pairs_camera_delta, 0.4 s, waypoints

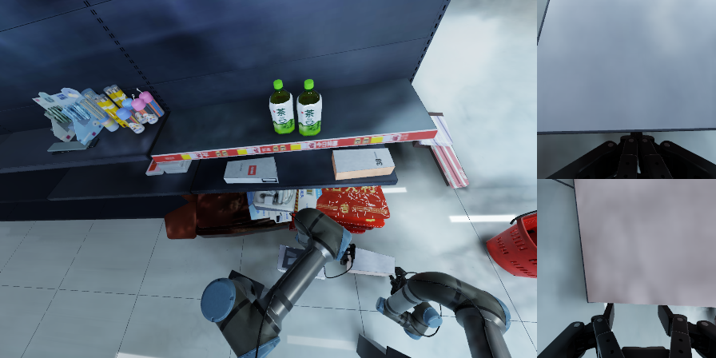R 761 568 1186, -6 -31 95, 7 -95 -31, 61. L 514 528 1248, 53 63 57, -30 76 -57, 0. Camera 1493, -19 -51 -84

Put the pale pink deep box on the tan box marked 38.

R: position x=-20 y=-32 z=-39 rotation rx=+0.3 ry=-0.5 rz=-0.4 grip=-1 | L: position x=-14 y=-33 z=-42 rotation rx=+0.2 ry=+0.5 rz=+0.0 grip=-1
